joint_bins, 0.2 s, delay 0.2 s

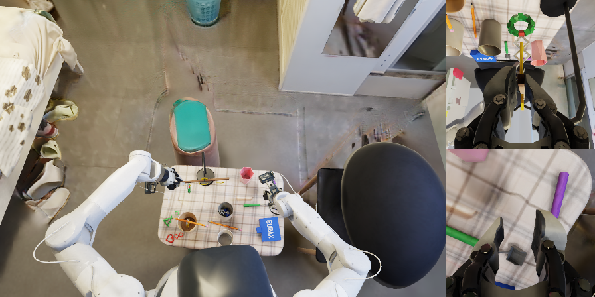R joints -46 -43 11 -79 -26 10 32, 506 -208 63, 50 24 -83, 46 -89 2, 33. L joints 33 -39 -19 -85 -149 50 40, 455 198 246, 8 -50 -87, 99 15 0, 8. Camera 77 6 1433, 42 2 -91, 7 -100 2

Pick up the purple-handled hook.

132 122 130 140 132 128 134 69 128 128 128 128 128 128 128 0
